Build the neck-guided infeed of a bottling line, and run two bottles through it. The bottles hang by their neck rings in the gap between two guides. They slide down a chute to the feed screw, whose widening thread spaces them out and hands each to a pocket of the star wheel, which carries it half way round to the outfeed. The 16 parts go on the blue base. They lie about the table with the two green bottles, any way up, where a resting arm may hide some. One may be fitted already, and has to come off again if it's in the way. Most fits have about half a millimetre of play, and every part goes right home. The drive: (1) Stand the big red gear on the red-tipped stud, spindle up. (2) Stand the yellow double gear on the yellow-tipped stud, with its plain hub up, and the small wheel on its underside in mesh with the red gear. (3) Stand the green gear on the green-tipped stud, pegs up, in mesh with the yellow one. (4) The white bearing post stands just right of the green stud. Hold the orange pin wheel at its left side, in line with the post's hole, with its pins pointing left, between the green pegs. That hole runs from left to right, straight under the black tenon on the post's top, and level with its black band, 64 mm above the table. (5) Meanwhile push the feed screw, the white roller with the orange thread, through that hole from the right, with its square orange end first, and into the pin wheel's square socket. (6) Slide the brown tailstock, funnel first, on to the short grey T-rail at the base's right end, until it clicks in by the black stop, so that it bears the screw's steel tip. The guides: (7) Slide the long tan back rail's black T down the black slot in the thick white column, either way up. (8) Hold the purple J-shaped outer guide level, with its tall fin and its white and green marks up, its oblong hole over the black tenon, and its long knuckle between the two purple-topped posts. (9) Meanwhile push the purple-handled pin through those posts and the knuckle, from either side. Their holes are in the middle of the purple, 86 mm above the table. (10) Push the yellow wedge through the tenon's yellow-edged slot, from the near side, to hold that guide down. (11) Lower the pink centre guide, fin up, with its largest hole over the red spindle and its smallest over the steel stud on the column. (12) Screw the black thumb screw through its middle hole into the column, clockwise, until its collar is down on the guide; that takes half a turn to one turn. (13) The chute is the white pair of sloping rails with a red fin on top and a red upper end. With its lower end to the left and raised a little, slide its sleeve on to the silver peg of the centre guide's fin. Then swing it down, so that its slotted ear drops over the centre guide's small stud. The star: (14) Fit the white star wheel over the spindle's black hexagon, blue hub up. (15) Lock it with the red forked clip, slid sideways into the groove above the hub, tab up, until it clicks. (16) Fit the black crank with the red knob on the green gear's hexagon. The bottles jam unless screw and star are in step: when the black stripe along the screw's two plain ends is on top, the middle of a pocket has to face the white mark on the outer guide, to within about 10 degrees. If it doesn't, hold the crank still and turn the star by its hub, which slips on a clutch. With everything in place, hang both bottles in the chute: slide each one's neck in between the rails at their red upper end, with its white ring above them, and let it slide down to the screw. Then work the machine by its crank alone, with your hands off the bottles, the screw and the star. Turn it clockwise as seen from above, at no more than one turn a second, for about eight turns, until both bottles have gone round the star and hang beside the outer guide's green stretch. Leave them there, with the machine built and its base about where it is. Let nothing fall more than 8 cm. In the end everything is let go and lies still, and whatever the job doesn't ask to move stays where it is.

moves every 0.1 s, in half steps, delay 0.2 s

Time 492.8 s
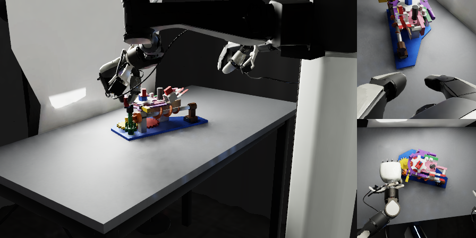C518 R539570643430567476464496593025 L457582575517594530413500550013

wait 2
L500500500500502500523
L500500500500502500523
L500500500501500498515
L498500499500500500510
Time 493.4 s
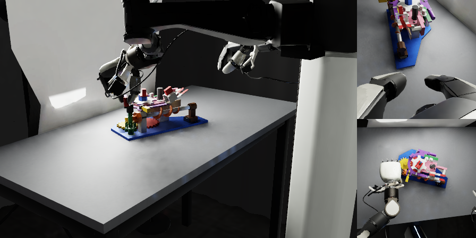C518 R539570643430567476464496593025 L457582575517594530414500551019

L498500499500500500507
L500500500500500500506
L500500500500500500505
hold
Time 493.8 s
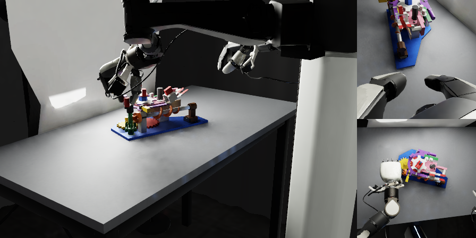C518 R539570643430567476464496593025 L457582575517594530414500551024

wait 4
L497478493
L495456489
L494436488
L494428488
L485444470
